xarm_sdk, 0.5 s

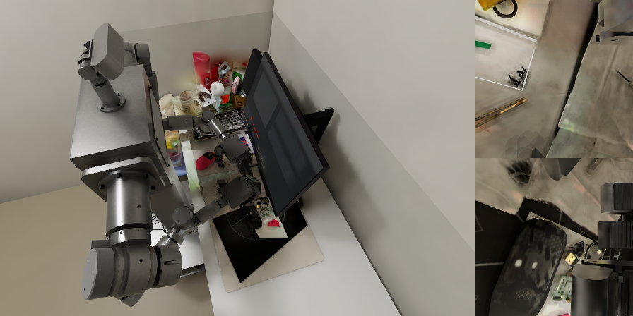R 339 -114 46, 24 8 -97, -96 15 -23, 30, tips -62 -71 134, -65 -107 130, -41 -123 128, -6 -90 64. L 326 29 32, -26 -5 -97, 70 -70 -15, 99, tips -60 61 142, -82 170 130, -62 200 127, -11 105 33. Camera 181 -537 973, 16 55 -82, 96 -28 0
right.set_servo_cartesian([339.0, -114.2, 45.6, -166.8, 6.2, -97.3])
right.set_gripper_position(203)
right.move_thumb(-61.7, -70.7, 133.8)
right.move_index(-64.9, -106.6, 130.0)
right.move_middle(-40.6, -123.0, 128.4)
right.move_ring(-5.6, -90.2, 64.2)
left.set_servo_cartesian([326.0, 28.9, 32.5, -171.2, 12.3, 47.2])
left.set_gripper_position(654)
left.move_thumb(-60.4, 60.7, 142.3)
left.move_index(-81.5, 169.7, 130.2)
left.move_middle(-61.9, 199.7, 126.8)
left.move_ring(-11.0, 104.9, 32.6)

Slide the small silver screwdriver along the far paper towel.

right.set_servo_cartesian([339.1, -114.3, 45.6, -166.8, 6.3, -97.2])
right.set_gripper_position(213)
right.move_thumb(-61.9, -71.4, 133.3)
right.move_index(-64.6, -105.9, 129.4)
right.move_middle(-40.4, -122.4, 127.9)
right.move_ring(-5.6, -90.1, 64.0)
left.set_servo_cartesian([320.1, 29.4, 32.3, -171.3, 12.5, 47.1])
left.set_gripper_position(659)
left.move_thumb(-60.2, 61.2, 142.1)
left.move_index(-81.4, 169.5, 130.2)
left.move_ring(-11.1, 104.9, 32.3)
